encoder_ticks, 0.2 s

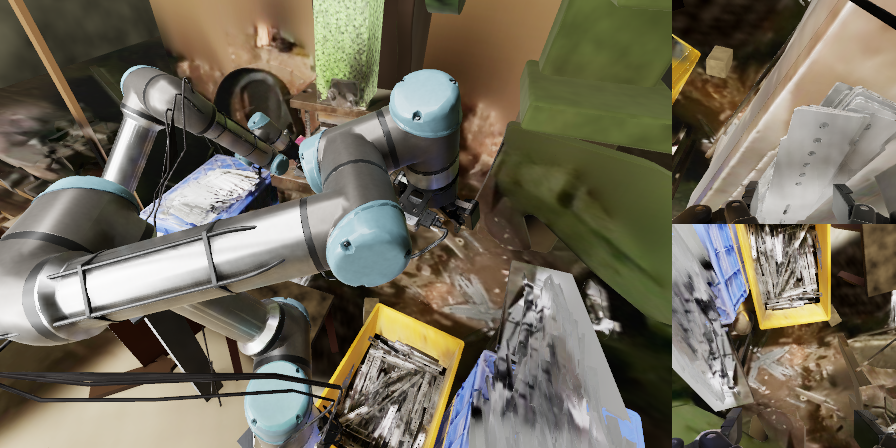R joints 44 -126 111 -95 -70 -42, 378 -371 413, 48 0 -88, 0 100 0, 88. L joints 89 -48 96 -172 -114 33, 763 308 42, 50 -42 -76, 66 75 2, 63. Camera -107 -520 831, 57 46 -68, 63 -78 0
2549,615,3309,962,1255,1566,88,3055,1501,3144,95,754,2427,63

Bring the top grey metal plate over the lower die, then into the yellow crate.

2549,615,3309,962,1255,1566,88,3055,1511,3143,84,756,2423,63
